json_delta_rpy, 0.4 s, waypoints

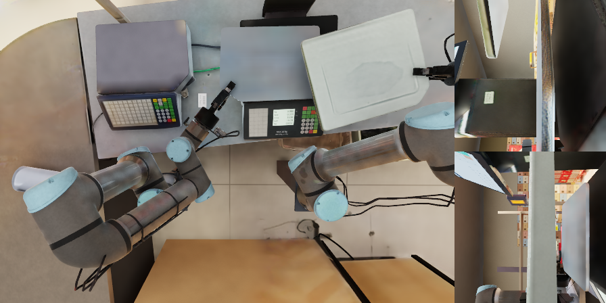R 442 -534 278, 3 100 4, 0 4 -100, 26. L 413 40 189, 79 -61 0, 0 0 -100, 17. Camera 274 35 1255, -8 2 -100, 0 -100 -2

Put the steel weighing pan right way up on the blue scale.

{"right": {"position": {"x": 0.1, "y": -0.1, "z": -0.2}, "rotation": {"roll": 0.1, "pitch": 0.0, "yaw": 0.0}, "grip": 0.00}, "left": {"position": {"x": -24.2, "y": -19.9, "z": 19.6}, "rotation": {"roll": 2.4, "pitch": -2.1, "yaw": 10.3}, "grip": 0.00}}
